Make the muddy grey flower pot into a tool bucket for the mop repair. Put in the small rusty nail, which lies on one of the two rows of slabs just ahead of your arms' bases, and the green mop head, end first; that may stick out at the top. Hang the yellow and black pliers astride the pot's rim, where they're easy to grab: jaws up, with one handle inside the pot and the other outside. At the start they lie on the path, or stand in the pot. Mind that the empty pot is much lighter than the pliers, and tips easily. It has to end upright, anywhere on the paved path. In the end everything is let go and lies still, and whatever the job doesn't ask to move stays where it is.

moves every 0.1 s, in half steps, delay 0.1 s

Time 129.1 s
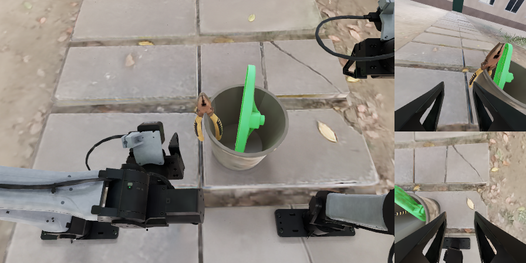C562 R586606344497588547600502501050 L481627314505532594598482501054

L494496501
hold
hold
hold
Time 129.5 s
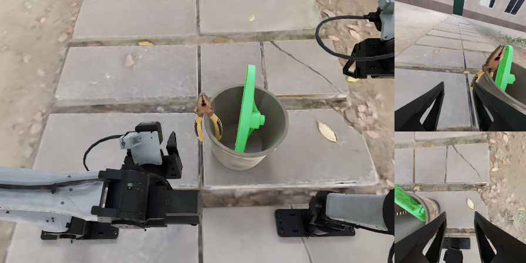C562 R586606344497588547600502501050 L480626315504530595599483501054

hold
hold
hold
hold
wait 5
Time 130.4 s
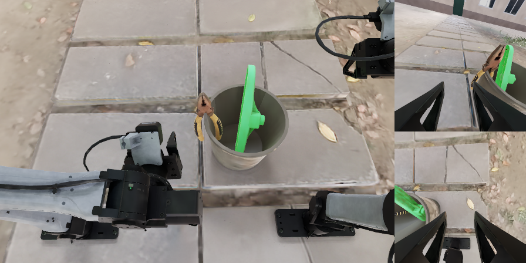C562 R586606344497588547600502501050 L480626315504530595599484501054

hold
hold
hold
hold
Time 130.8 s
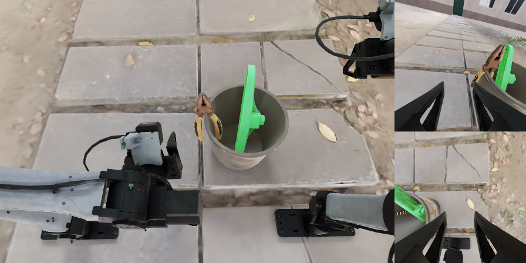C562 R586606344497588547600502501050 L480626315504530595599484501054

done
